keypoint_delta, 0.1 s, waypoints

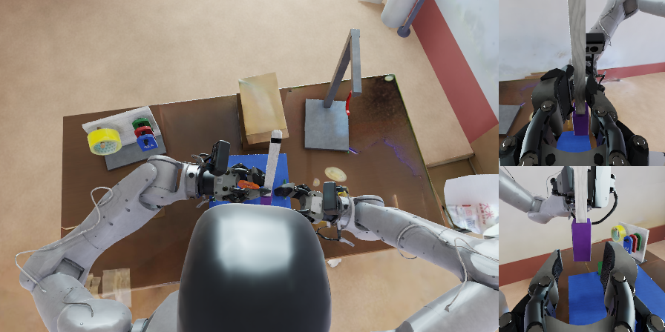R 77 898 254, -96 -24 12, 10 9 99, 46. L 48 821 264, 99 -10 -8, -9 -9 -99, 12. Camera 1224, 1 93 35, 100 -1 0

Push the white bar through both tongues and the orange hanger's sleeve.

R492498500500499496501501505 L500501499501500513499498488
